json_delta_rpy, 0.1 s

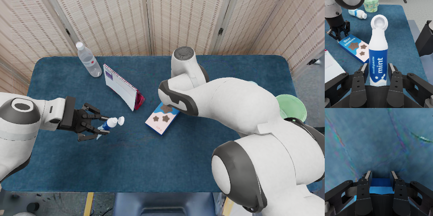R 660 -81 33, 4 -4 -100, -56 -83 1, 36. L 433 213 224, 3 -77 -64, -100 -3 0, 37. Camera 223 -8 896, 38 2 -92, 1 -100 -2

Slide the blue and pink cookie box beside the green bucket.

{"right": {"position": {"x": -11.7, "y": 9.1, "z": -0.1}, "rotation": {"roll": 0.5, "pitch": 0.5, "yaw": 0.7}}, "left": {"grip": 0.00}}
